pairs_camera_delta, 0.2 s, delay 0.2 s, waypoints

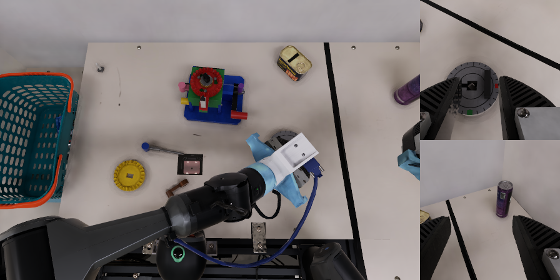R 398 -4 411, 40 -69 60, 90 41 -14, 68. L 190 37 558, 65 -21 73, 54 80 -26, 39. Camera 685, -1 -29 -96

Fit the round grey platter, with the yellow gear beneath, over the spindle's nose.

R: position x=-1 y=+0 z=+0 rotation rx=-0.1 ry=+0.0 rz=-0.1 grip=+1 | L: position x=+6 y=+13 z=+36 rotation rx=-0.6 ry=-1.6 rz=+1.0 grip=+1
